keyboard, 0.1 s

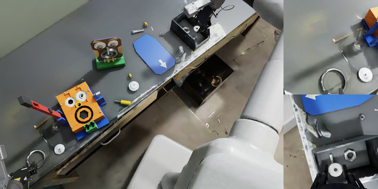R 256 875 620, -23 97 -11, -42 0 91, 31. L -432 897 12, -13 87 48, 96 0 27, 24. Camera 965, 0 95 32, 100 0 0

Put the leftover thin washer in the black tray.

R> a2 r1 w1 x31
